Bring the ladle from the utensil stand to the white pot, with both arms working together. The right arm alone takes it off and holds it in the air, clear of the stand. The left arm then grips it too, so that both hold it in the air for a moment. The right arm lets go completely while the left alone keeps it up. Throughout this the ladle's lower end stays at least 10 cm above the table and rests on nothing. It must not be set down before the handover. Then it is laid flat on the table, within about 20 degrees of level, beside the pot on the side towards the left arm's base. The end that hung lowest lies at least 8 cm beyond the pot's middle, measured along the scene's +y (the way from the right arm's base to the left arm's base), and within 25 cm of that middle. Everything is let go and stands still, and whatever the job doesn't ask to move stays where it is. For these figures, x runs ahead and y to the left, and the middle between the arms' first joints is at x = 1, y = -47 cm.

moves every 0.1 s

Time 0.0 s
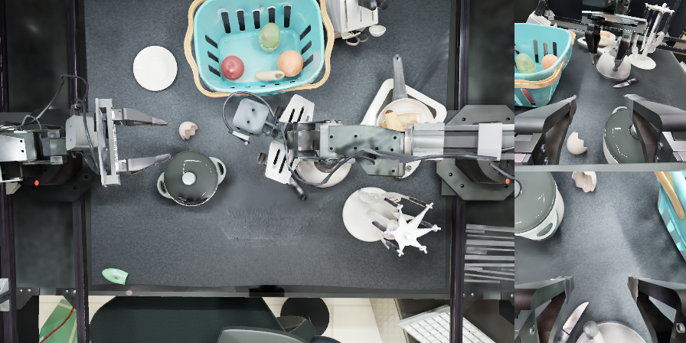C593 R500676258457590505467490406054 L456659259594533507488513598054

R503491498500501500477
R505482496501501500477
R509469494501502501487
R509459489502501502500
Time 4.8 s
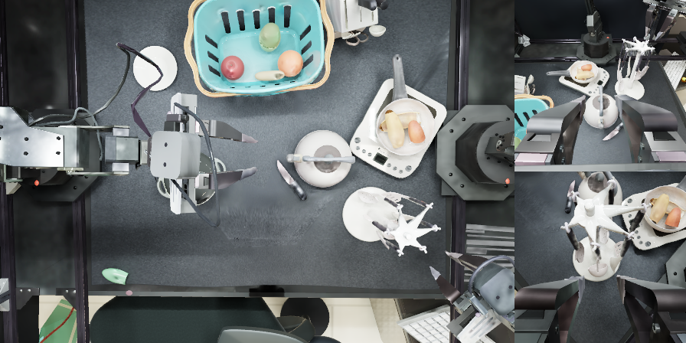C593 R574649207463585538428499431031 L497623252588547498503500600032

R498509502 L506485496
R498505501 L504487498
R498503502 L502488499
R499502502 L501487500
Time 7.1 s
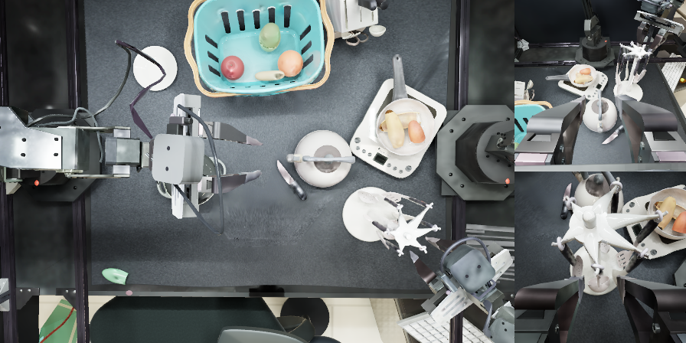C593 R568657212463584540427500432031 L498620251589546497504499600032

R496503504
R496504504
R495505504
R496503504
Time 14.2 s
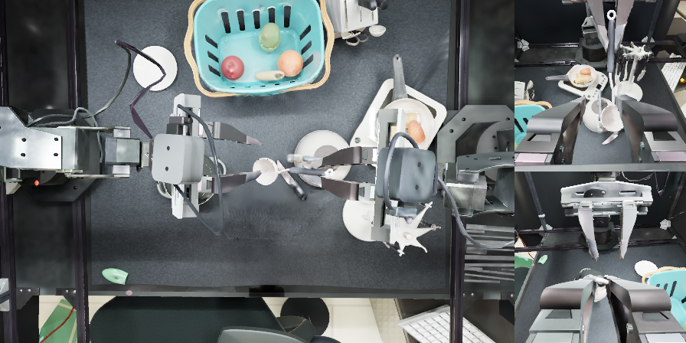C593 R512613247409542504495498400007 L498620251589546497504500600032

R490508509499498502495
R491507508499498501495
R492508507500498501495
R493506508
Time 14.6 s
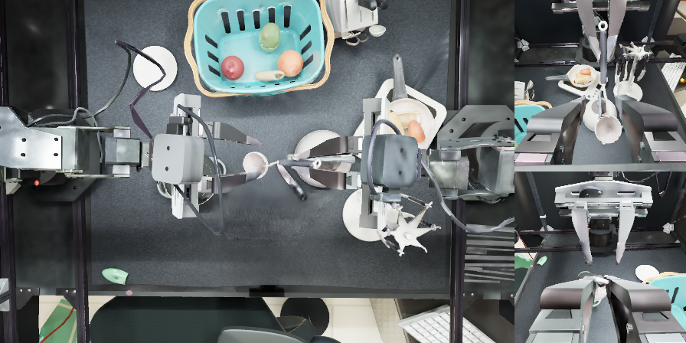C593 R509615249409541502497499400007 L498620251589546497504500600032

R494505506500499501495
R494506506500498501495
R494505506
R494505506
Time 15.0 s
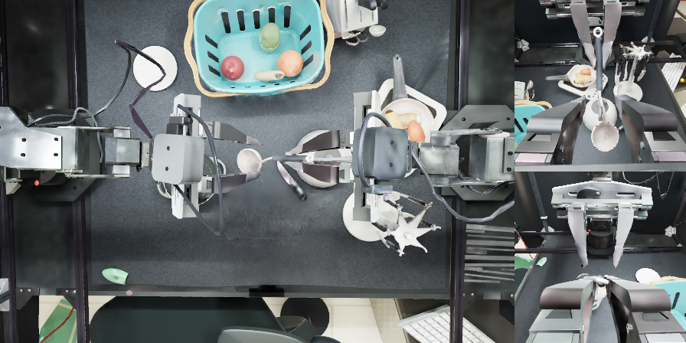C593 R507616250408540500500499400007 L498620251589546497504500600032

R497504504
R499502503
R500500503
R499502503
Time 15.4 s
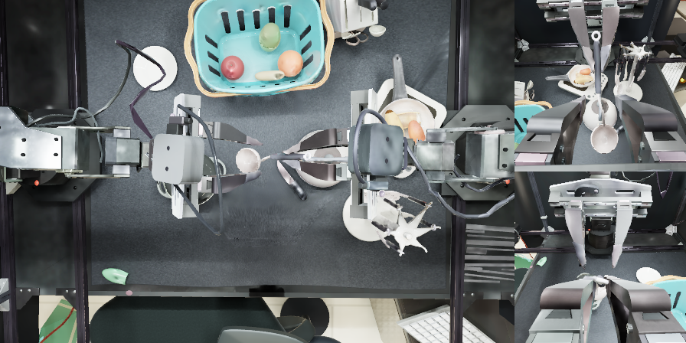C593 R506616251408540500500498400007 L498620251589546497504500600032

R500500502
R499501502
R500501502
R500501502
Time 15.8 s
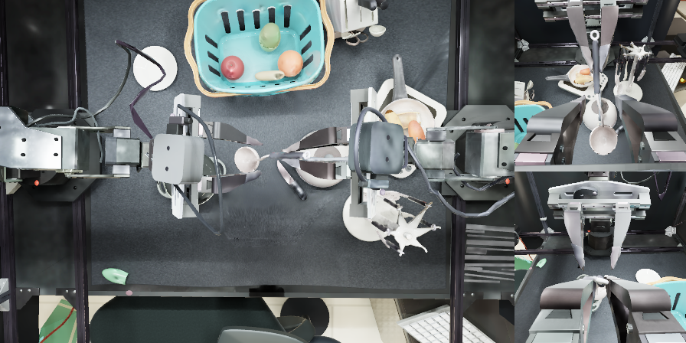C593 R506616251408539500500498400007 L498620251589546497504500600032

R500502501
hold
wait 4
L506501501
L511504502
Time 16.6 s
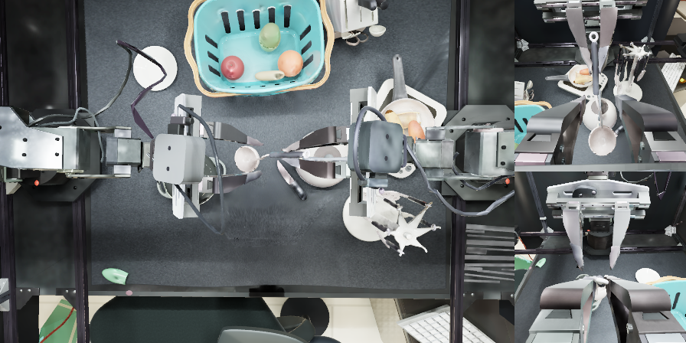C593 R506616251408539500499498400007 L499620251589546497504500600032

L511503502
L511502503499499500500
L511501503
L511502503
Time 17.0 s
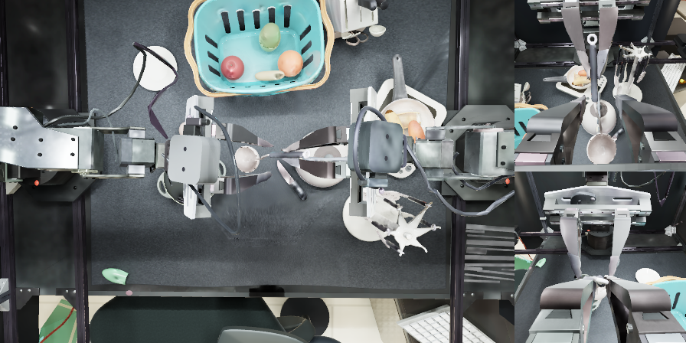C593 R506616251408539500499498400007 L502621251588547496504500600032

L510502504
L510500504499499499500
L510501505
L510501506
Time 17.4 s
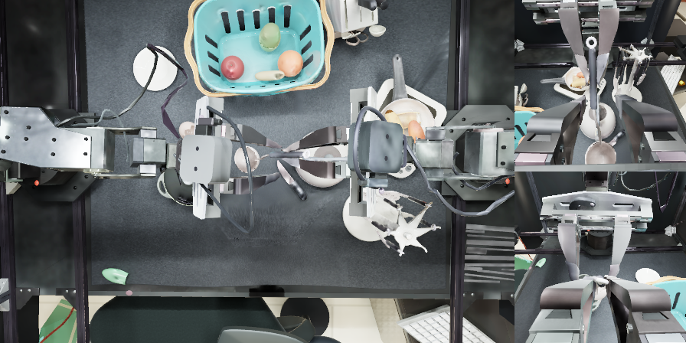C593 R506616251408539500499498400007 L505622250588546496504501600032

L507501507
L504500506
L502499505500499500468
L502499505500499500468
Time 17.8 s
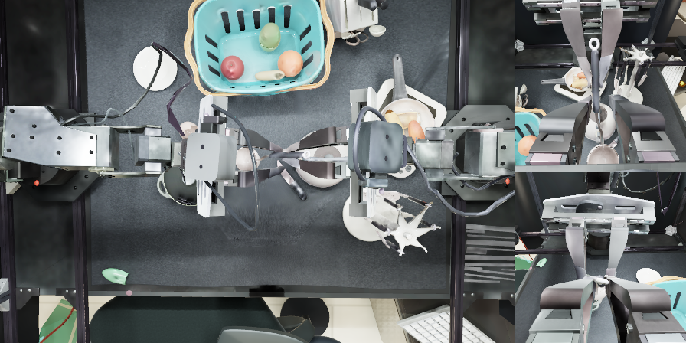C593 R506616251408539500500498400007 L506623251588546496504502600018

L502499504500499500482
L502499500500500500495
L501499501500500500495
L501499501500500499495
hold
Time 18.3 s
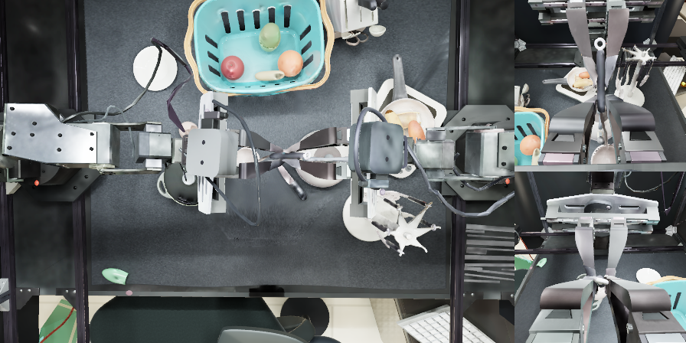C593 R506616251408539499500498400007 L506622252588547496503502600006

hold
hold
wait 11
R500499500500500500523
R500499500500500500523
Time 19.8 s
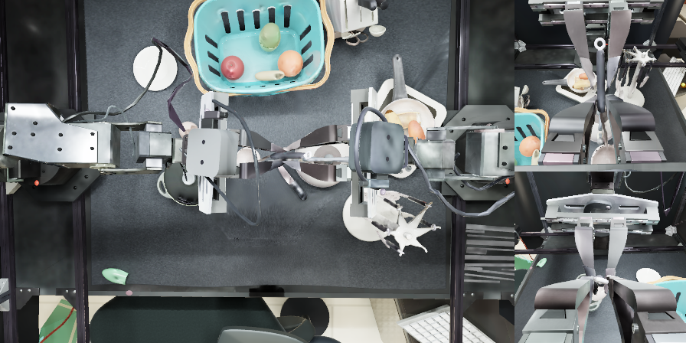C593 R506616251408540500500498400019 L507622252589546496503502600006

R500500500500500500516
hold
hold
hold
hold
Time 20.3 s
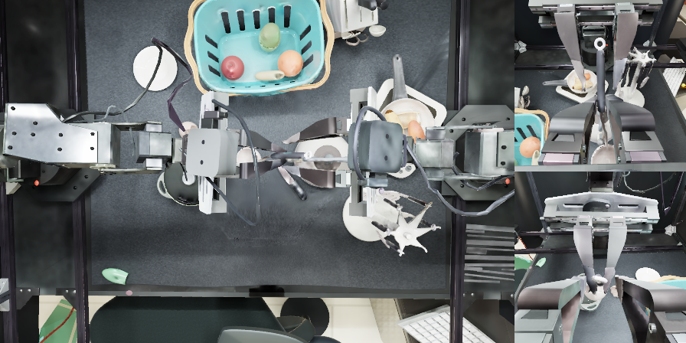C593 R506617251408540500499498400028 L507622252589546496503502600006

R509496500500500500512
R517491499500500501512
R528488499500500500507
R535485499
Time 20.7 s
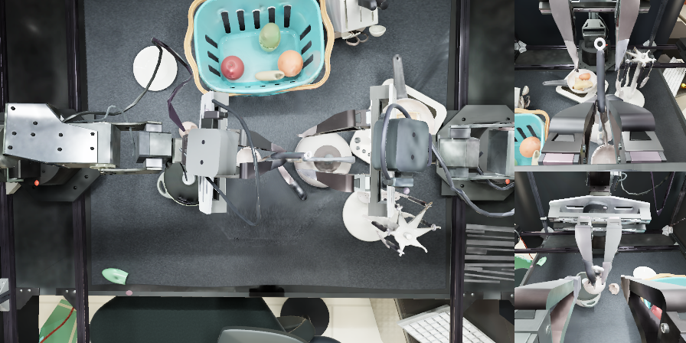C593 R512613252408539500499499400039 L507622252589546496503502600006

R526489498
R522493497 L497505494501502503495
R522494496 L494507487502504505495
R520493495 L489511475503508508495
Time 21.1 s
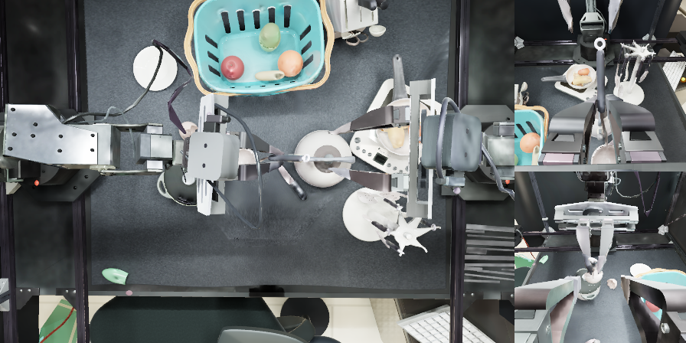C593 R521609253408539501498498400040 L505624250587550495506500600006

R516496496 L484513465504511510495
R510499496 L487508471503509507495
R505501497 L485507472504510507495
R502502497 L481509471505511508495
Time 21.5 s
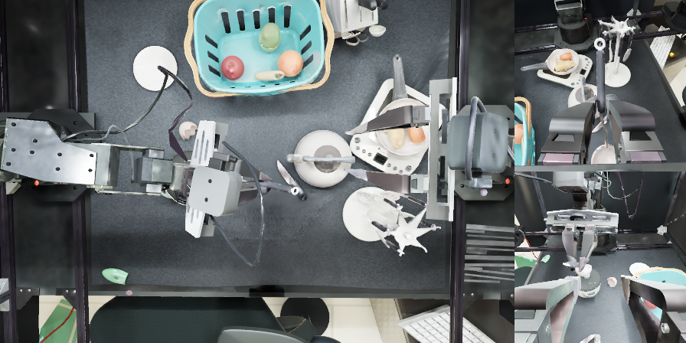C593 R524608253408539501499498400040 L501629242580559489516498599006

R500503496 L481508472504510508495
R500503497 L479509471505511508495
R500503496 L476510471506512509495
R500502496 L478509475505511508495
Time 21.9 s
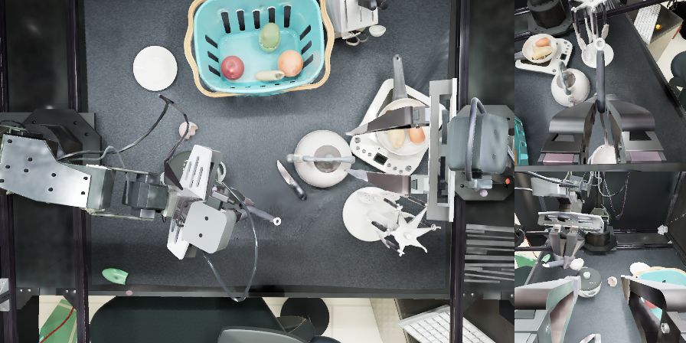C593 R525608252408539500499499400040 L494635231569570482531494595006

R499501498 L476511475505511508495
R499502499 L473513475506512509495
R499501499 L475512478505510508495
R499501500 L473514479506511509495
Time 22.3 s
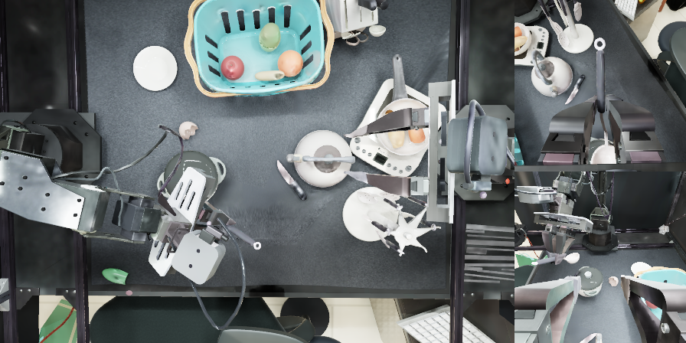C593 R525608252408539500499498400040 L486639223559578479544492590006

L470517479507512510495
L473514481505510509495
L471516482506511509495
L469517483507512509495
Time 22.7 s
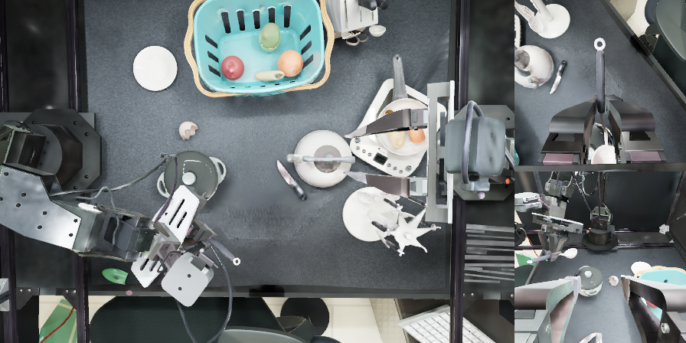C593 R524608252408539500500498400040 L477645217546586478556491582006

L472516485506510508495
L470517486506510509495
L468519488508511510495
L471517489507510508495
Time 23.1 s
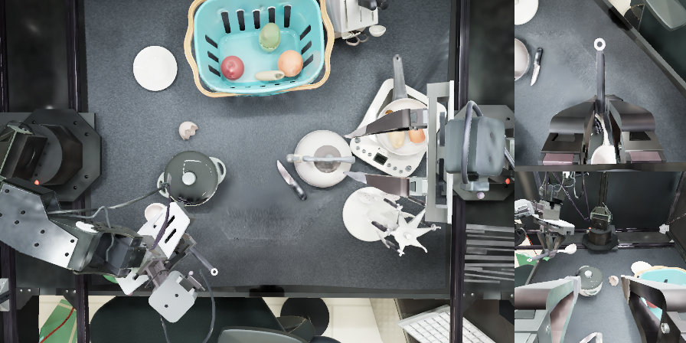C593 R524609252408540500499498400040 L469650213535591480566491575006

L471520491507511508495
L468524492508512510495
L472521493507510509495
L471525494507510509495
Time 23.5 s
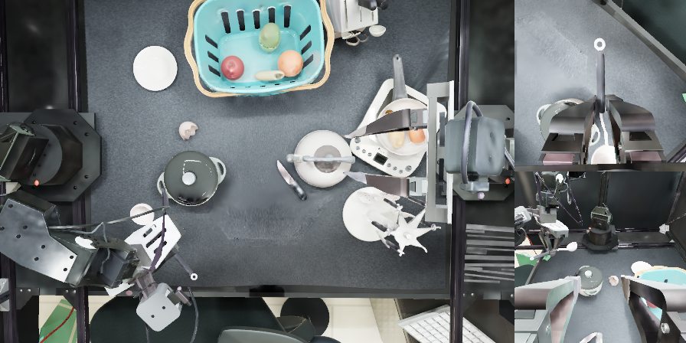C593 R524609252408540500499498400040 L458657210523596484577493564006

L469529495508511509495
L470529495508510509495
L471531497508510509495
L472534500508510508495
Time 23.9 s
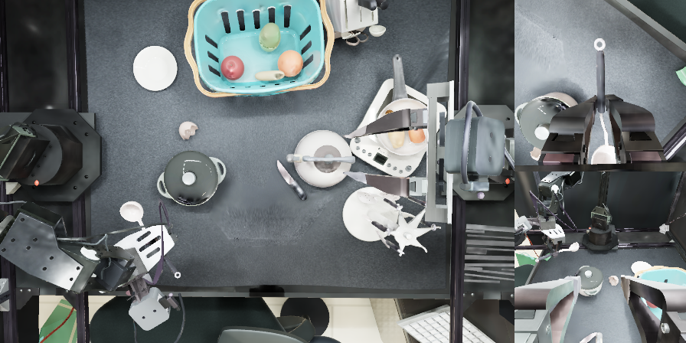C593 R524609252408540500499498400040 L449666208512599490584495554006

L472537501508509508495
L480526501505506506495
L482527502504506504495
L481533504504505504495
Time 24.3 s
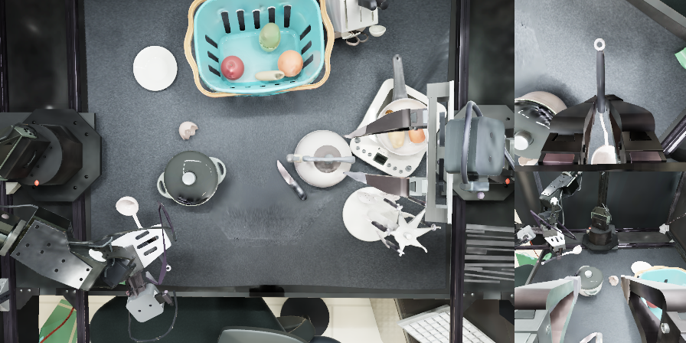C593 R524609252408540500499498400040 L444675209506600495588497547006

L478539504505506505495
L484528504504504504495
L486525505503503503495
L487525506503503502495
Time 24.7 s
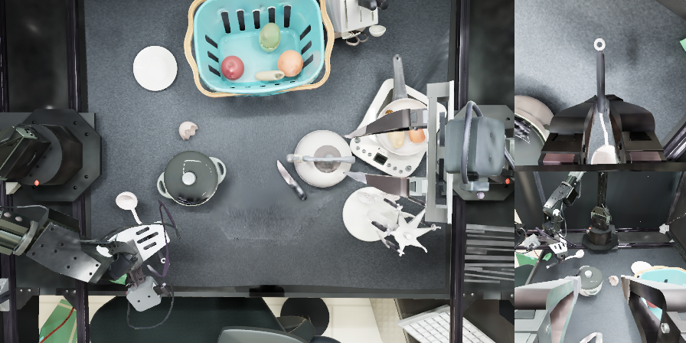C593 R524609252408540500499498400040 L438686210502600499590499543006

L486526506503503503495
L489519504502502502495
L490516504
L491515504
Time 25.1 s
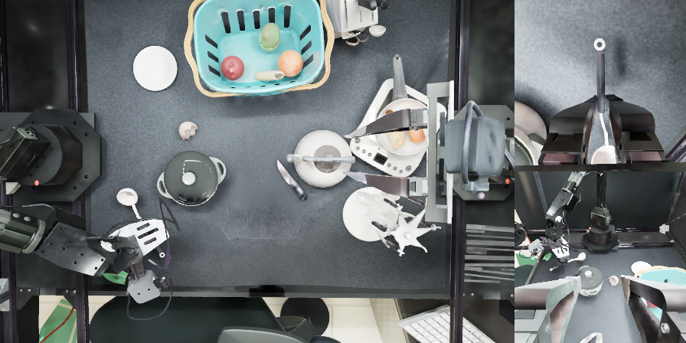C593 R524608252408540500499498400040 L436691211500600500591499541006

L491514505
L491512505
L492510504
L493509503
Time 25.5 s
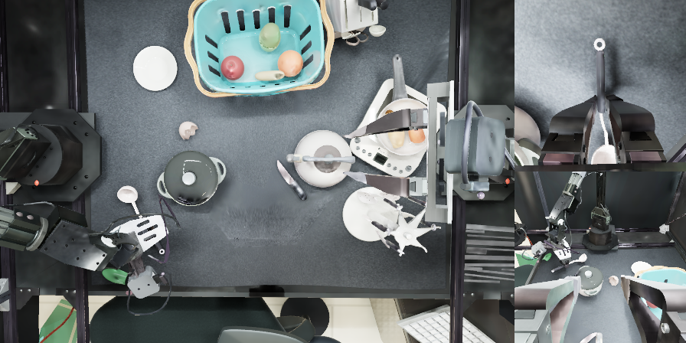C593 R524608252408540500499498400040 L435695212501600500591499541006

L492510504
L492510503
L492509504
L493506502
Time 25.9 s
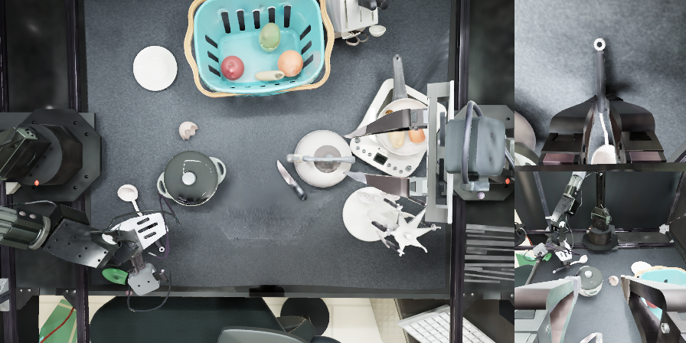C593 R524608252408539500499498400040 L434697212501600500591499541006

L494504502
L495503502
L494503502
L494503502
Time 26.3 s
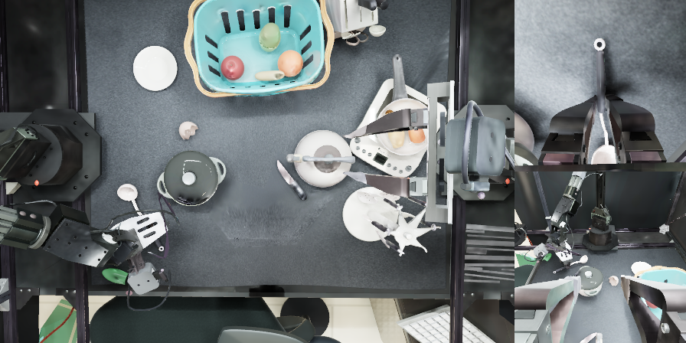C593 R524608252408539500499498400040 L434698212500600501591499541006

L496502501
L497502501
L498502501
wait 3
L499501501500501501521
L499501500500501501521
